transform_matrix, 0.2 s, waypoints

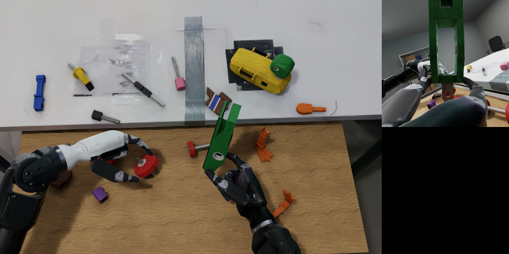R 428 -52 68, 37 88 30, 89 -25 -38, 51, tips 1 95 172, 1 162 187, -13 98 116, -31 103 119, -51 105 116. L 420 102 54, -34 -86 -39, 89 -42 15, 54, tips 36 82 177, 37 151 185, 37 94 119, 53 96 115, 70 102 111. Camera 126 -17 905, 42 2 -91, 4 -100 0
right matrix: 0.261 0.890 0.373 0.428 -0.410 -0.248 0.878 -0.052 0.874 -0.382 0.300 0.068; gripper: 0.051; thumb: 0.001 0.095 0.172; index: 0.001 0.162 0.187; middle: -0.013 0.098 0.116; ring: -0.031 0.103 0.119; little: -0.051 0.105 0.116
left matrix: 0.293 0.894 -0.338 0.420 0.295 -0.421 -0.858 0.102 -0.909 0.152 -0.387 0.054; gripper: 0.054; thumb: 0.036 0.082 0.177; index: 0.037 0.151 0.185; middle: 0.037 0.094 0.119; ring: 0.053 0.096 0.115; little: 0.070 0.102 0.111

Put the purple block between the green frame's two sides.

right matrix: 0.262 0.891 0.371 0.428 -0.409 -0.246 0.879 -0.052 0.874 -0.382 0.300 0.068; gripper: 0.002
left matrix: 0.374 0.864 -0.338 0.416 0.408 -0.481 -0.776 0.123 -0.833 0.152 -0.532 0.047; gripper: 0.050
